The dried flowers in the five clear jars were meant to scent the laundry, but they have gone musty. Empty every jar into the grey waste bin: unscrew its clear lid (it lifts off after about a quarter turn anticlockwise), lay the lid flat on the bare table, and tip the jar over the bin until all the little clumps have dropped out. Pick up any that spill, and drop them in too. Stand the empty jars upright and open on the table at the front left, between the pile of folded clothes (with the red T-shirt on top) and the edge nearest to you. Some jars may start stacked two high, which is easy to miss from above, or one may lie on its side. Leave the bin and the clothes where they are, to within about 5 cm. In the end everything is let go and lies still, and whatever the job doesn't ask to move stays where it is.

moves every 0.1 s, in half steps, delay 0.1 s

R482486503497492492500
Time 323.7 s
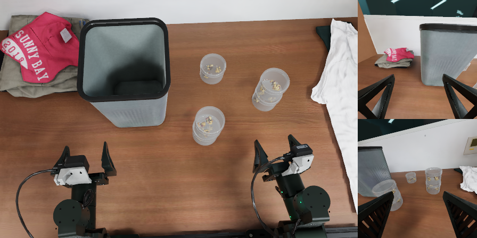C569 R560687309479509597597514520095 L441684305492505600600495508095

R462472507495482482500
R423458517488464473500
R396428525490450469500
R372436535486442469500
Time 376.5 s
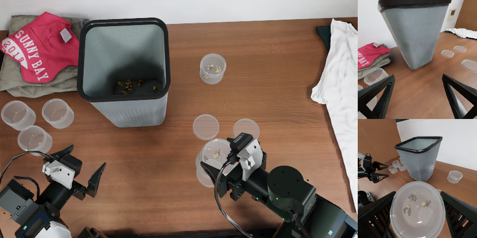C569 R516661290428535560568513573083 L448686298549530582584507446095

R452480439507468508490 L633424448500548506500
R467490460504480506490 L624424441500550504500
R478500477502488504490 L620428433496550498500
R489506489500494500490 L608434434494550496500
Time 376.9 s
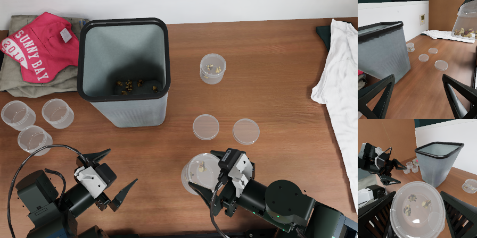C569 R510657283420530551557513581083 L469676289570531564564512424095

R495510492 L600436437494548496500
R497512492 L587456456492536497500
R497510492 L578476470490526499500
R497510492 L561488484490514499500
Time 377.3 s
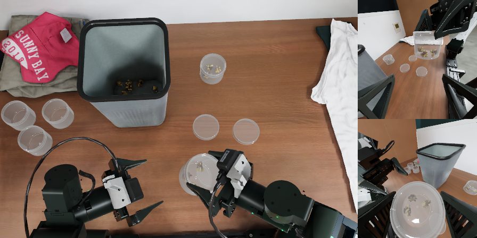C569 R509657283419530551556513582083 L487667278587531537535512407095

R500510494 L548496493494508498500
R500510496 L524504504494500498500
R500510496 L509514507492494501500
R500510496 L501514508492494503500
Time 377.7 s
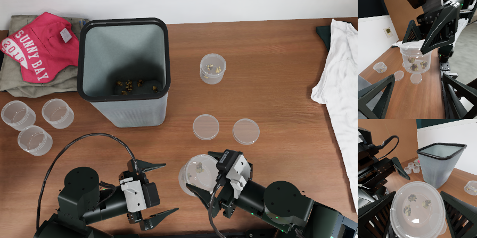C569 R509657283419530550556513582083 L495665276591530530528511405095

R500510496 L500510504496496502500
R500510496 L500508504
R500510496 L500506502
R500510498 L500506502
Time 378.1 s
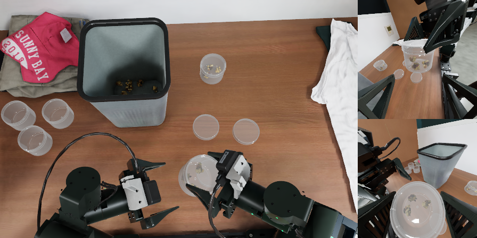C569 R509657282419530550555513582083 L495665276590531531530510405095

R502510500 L500506500
R502510500 L500506500
R502510500 L500506500
R502510500 L500506500
R502510500 L500506500
R502510500 L500506500
R502510500 L500506500
R502510500
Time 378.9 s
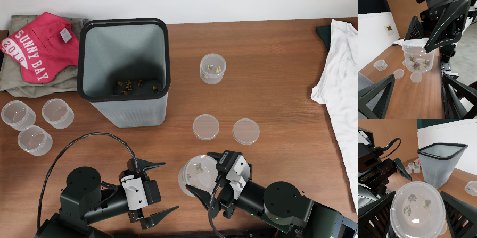C569 R509657282419530550555513582083 L495666277590531531530510405095

R502508498
R500504498
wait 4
L511506511496494500500
L520512523494488502500
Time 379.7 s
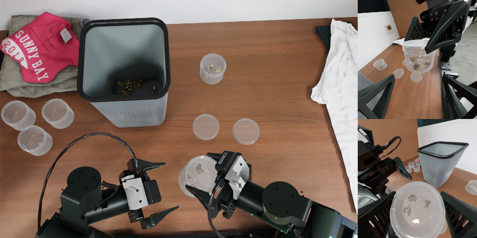C569 R509658282419531549555513583083 L495666277590531531530510405095

L544518525492490505500
L558522528492490505500
L562524526494492504500
L556526526494492504500
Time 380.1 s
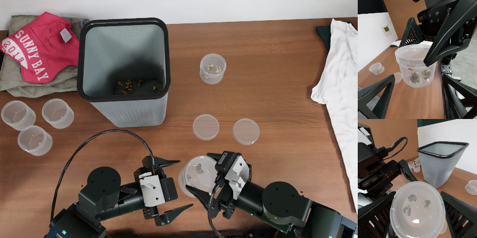C569 R509658282419531549555513583083 L504667278591531529527510404095

L540520523496492502500
L529516518496494502500
L513508511498494502460
L507502508500496500460
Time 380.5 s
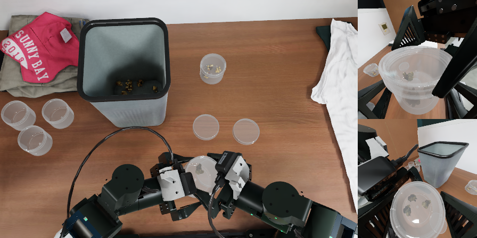C569 R509658282419531549555513583083 L512671281590533529528509404087

R500500498500498500490 L504494500502502498460
R498500496500496500490 L506492494502506498460
R491506485502480500490 L505480488504516496460
R484512473504464498490 L507466483504526494490
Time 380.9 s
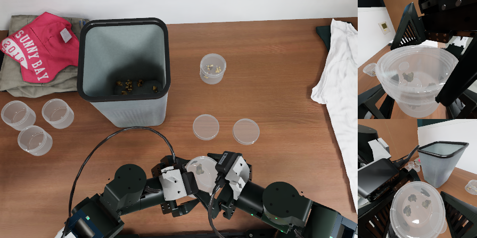C569 R509658282418531549555513583083 L512671281590533529528509404079

R481506465512442497490 L508464477502542494490
R481496457520426501490 L508456475503554492490
R483486453530412500490 L506456475505562490490
R486476447538404499490 L504458474505566488490
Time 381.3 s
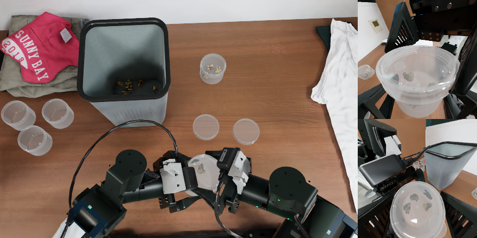C569 R509659283410529534538511592083 L512672282592537514514503401079

R488472449544400501490 L504460474505566488490
R491464453551398508490 L504452476509566481490
R491462463551406512490 L503450486511560479490
R494462472547414517490 L504450494510554475490
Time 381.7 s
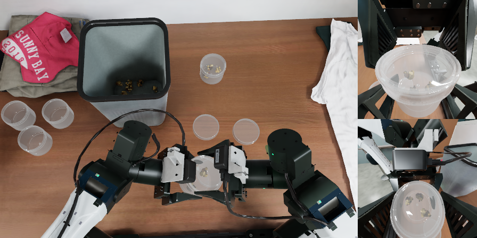C569 R508661280406534498499503600083 L512674279591540484487492401079

R495460482537434519490 L506448502510542475490
R495460492530450522490 L507448510510532475490
R496456496524468520490 L507448514512520475490
R496454500519480519490 L505454516514512477490
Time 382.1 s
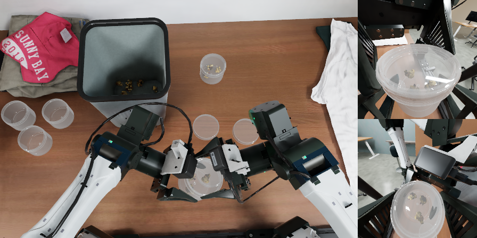C569 R509660279409534474472498596083 L512673278587536466470485406079

R500454500509494511490 L501474512509502485490
R506452502498506504490 L497492508504494494490
R506464506490520503490 L495498508502488496490
R506476506486528503490 L492498505500484498490
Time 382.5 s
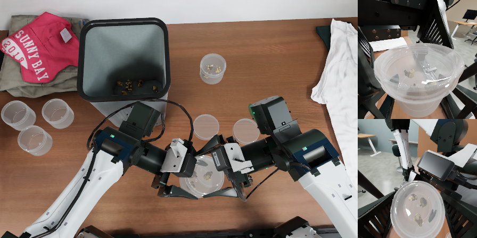C569 R509658279409533475472495596083 L512672279588534467468491406079

R522484502486534505490 L486492505502482498490
R538498501480536503490 L482488505504482498490
R559504518470544502490 L466478522510476503490
R572504529464550505490 L453468539513472507490
